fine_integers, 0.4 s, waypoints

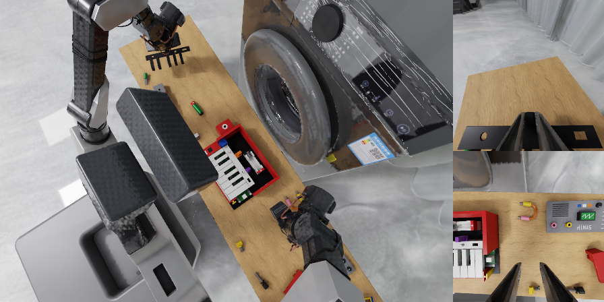R 291 -243 473, -1 0 -100, -1 -100 0, 21. L 321 512 434, 17 48 -86, 94 -34 0, 9. Camera 186 -105 1167, 13 19 -97, 83 -56 0
29070,-24250,47340,-31414,228,116,2056,32103,51234,43361,-22650,-15962,-6104,891

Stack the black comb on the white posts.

28660,-29738,48740,-31404,637,-30,2097,30806,45710,43266,-23739,-14806,-6405,0
